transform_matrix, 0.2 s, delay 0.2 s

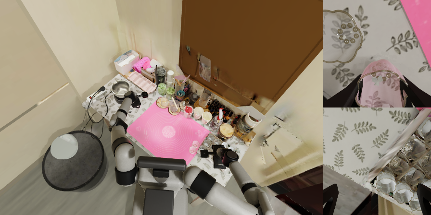R 160 -313 184, -1 1 -100, 100 1 -1, 90. L 594 225 45, 9 -19 -98, -92 -40 0, 41. Camera -189 -3 1305, 52 3 -85, 7 -100 1
right matrix: -0.006 1.000 -0.006 0.160 1.000 0.007 0.013 -0.313 0.013 -0.006 -1.000 0.184; gripper: 0.090
left matrix: 0.391 -0.917 0.086 0.594 -0.896 -0.400 -0.193 0.225 0.211 -0.002 -0.977 0.045; gripper: 0.041

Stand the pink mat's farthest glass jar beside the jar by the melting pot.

right matrix: -0.007 1.000 -0.005 0.160 1.000 0.007 0.013 -0.313 0.013 -0.005 -1.000 0.184; gripper: 0.089
left matrix: 0.391 -0.916 0.086 0.595 -0.898 -0.400 -0.184 0.228 0.203 -0.005 -0.979 0.034; gripper: 0.030
